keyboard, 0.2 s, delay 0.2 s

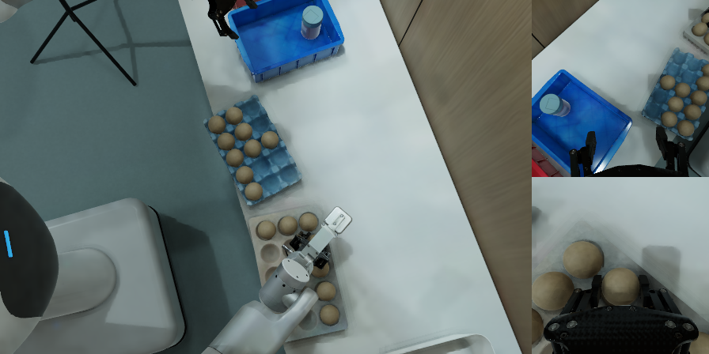R 110 1184 127, 31 87 39, 78 0 -62, 40. L -51 968 563, 57 77 -30, -48 0 -88, 71. Camera 1230, 0 97 23, 100 0 0

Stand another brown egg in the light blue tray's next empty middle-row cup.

R> s1 x6
